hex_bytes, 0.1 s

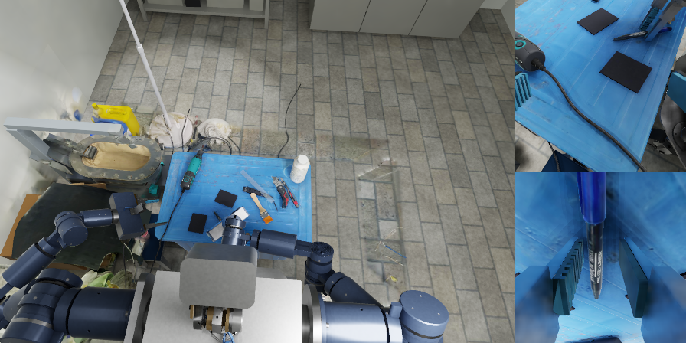R -114 1237 394, -22 93 28, -78 1 -63, 24. L -344 1116 402, 72 61 33, 41 0 -91, 92. Camera 1256, 2 89 46, 100 -2 0

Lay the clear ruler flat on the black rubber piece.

7D3823767800800800BAA800800800800800800002
